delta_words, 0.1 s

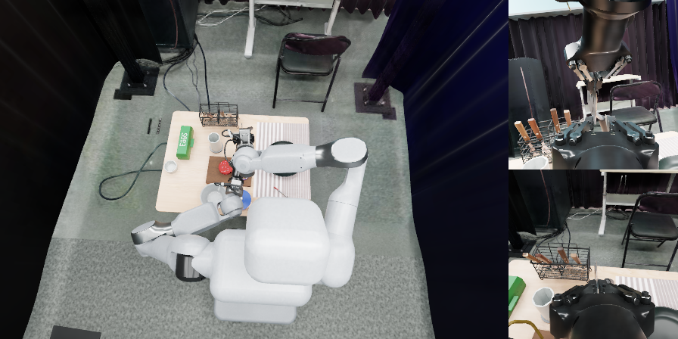R -45 1070 594, -8 64 76, 100 2 9, 2. L -44 1107 538, 14 6 99, 98 11 -15, 20. Camera 1351, 1 94 35, 100 -1 0

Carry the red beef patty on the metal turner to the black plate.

R right 4 down 6 near 15 tipaway 4 ccw 8 tipright 3 close 2 L left 4 up 5 near 8 tipnear 3 cw 8 tipleft 3 open 5
